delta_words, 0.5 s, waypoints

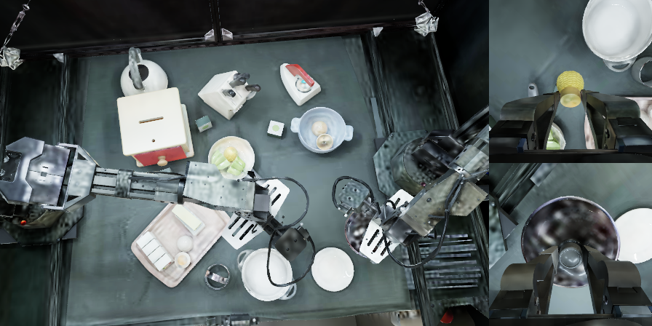R 284 808 70, 3 100 2, -62 3 -78, 25. L 25 782 95, 14 99 -6, -67 5 -74, 24. Camera 909, -1 96 27, 100 1 0

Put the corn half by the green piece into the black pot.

R right 0 close 25 L right 24 down 7 near 105 tipnear 2 ccw 3 tipright 7 close 24
